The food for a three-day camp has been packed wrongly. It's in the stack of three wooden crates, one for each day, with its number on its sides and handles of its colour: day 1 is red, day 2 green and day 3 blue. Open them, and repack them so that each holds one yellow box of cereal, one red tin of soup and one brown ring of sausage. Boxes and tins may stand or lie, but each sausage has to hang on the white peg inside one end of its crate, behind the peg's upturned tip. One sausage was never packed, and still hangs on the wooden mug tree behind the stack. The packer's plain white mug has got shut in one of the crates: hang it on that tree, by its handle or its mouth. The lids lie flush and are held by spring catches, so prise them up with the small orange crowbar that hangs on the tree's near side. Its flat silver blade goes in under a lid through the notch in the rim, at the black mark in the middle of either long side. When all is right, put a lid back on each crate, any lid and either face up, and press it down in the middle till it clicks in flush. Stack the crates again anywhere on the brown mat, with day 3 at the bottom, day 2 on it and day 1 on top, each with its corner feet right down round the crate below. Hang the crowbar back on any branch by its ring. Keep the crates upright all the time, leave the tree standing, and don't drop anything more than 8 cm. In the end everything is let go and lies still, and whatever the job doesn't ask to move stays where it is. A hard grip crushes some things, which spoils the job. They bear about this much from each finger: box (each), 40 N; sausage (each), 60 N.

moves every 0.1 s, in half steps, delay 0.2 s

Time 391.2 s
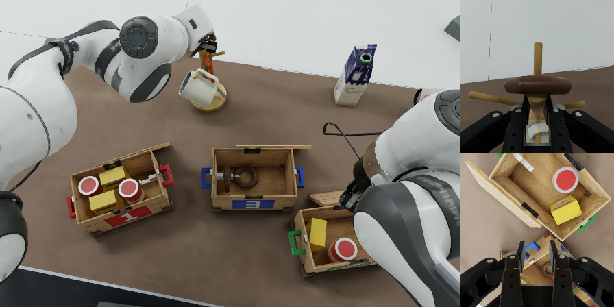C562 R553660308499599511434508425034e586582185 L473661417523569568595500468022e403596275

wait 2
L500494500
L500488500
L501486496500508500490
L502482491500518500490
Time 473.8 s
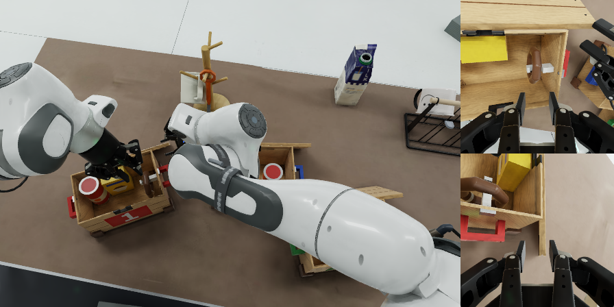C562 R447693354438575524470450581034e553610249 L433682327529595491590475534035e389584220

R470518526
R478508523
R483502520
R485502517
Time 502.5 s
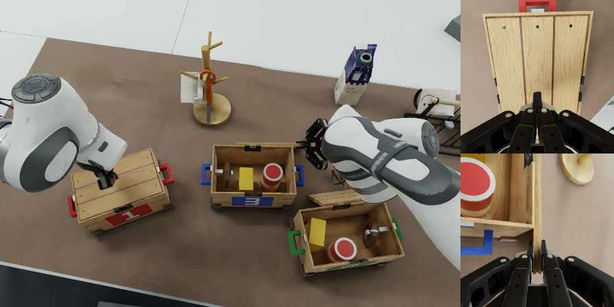C562 R539696356451578539503457590011e582589231 L419684327500600500533500406000e379584219

R501470516 L503468495
R502434520 L503470495
R498400523 L504478497
R496370523 L504488497
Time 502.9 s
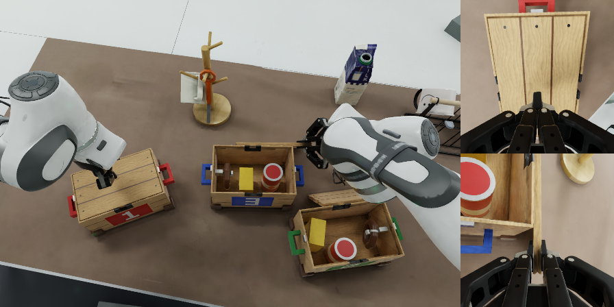C562 R539695356452579538501457590011e582589230 L419682327499600499533500406000e379584218

R492354522 L504498497
R471366485503502507490 L504504499
R450382453507502507490 L504506499
R429406420510502508490 L504506499
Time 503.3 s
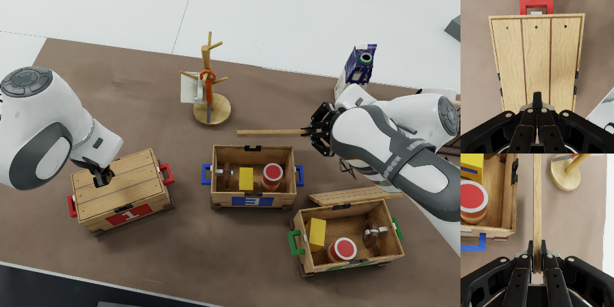C562 R539678358452579538501457590011e581586223 L418679327500600500533500406000e378584217

R416420394510504508490 L504506499
R417442388510506508490 L504506499
R428456394512508508490 L504506499
R456488429509508506490 L502506500
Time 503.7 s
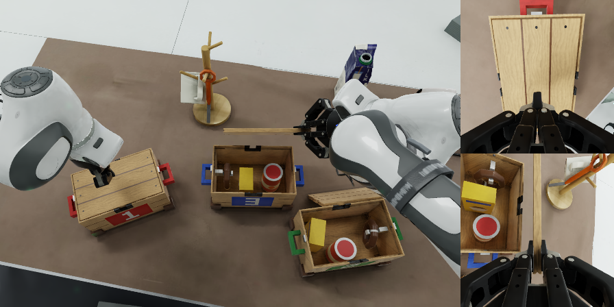C562 R529664347450577540501454589011e579583210 L419679327500600500533500406000e378584217

R479514463507506507490 L502506500
R493518493505506505490 L502506500
R496512511503504506490 L502504502
R493498518505502505490 L504504501
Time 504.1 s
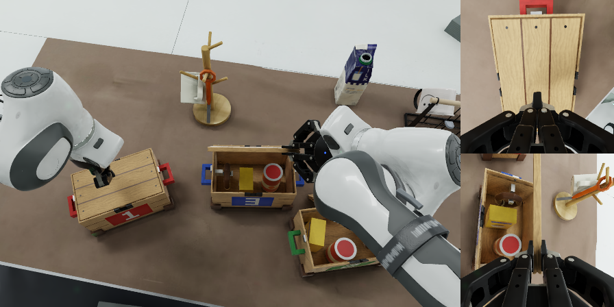C562 R522662335450575543503452587011e577581197 L419679326500600500534500406000e378584217

R490490520505502507490 L504502501
R488488521505502507490 L505502503
R488490521505500507490 L503500504
R487492519505500505490 L503498504
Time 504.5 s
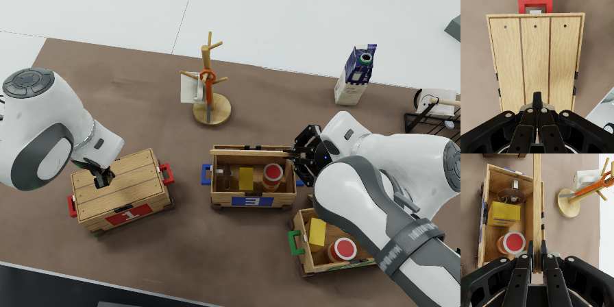C562 R524665334451575543504452588011e577581197 L419680326500600499534500406000e378584217

R489494516 L503498504
R491496514 L501498504
R492496512
R496498509
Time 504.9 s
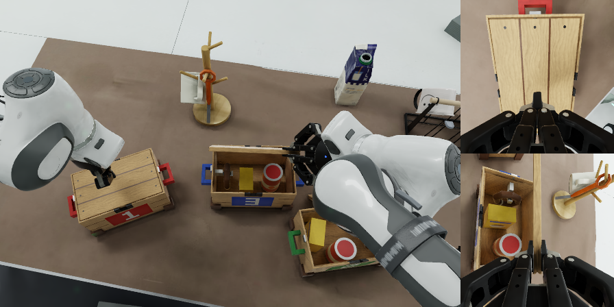C562 R523664335450574545505450587011e577581197 L419680326500600499534499406000e379584217

R499498504
hold
hold
R504498497
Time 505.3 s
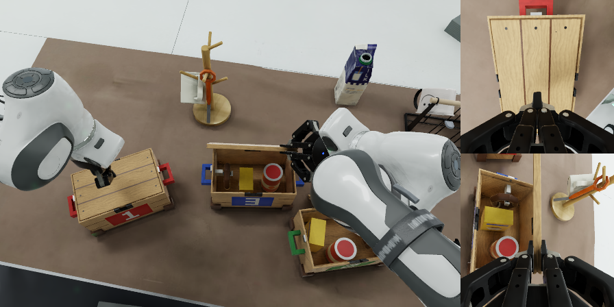C562 R522664337449573545506450586011e577581199 L419680326500600500534500406000e379584217

R501498496
R501500496
R501500496
R501500496
R501500496
R501500496
R501508496
R501514496
R501522496
R504530497
R506530497
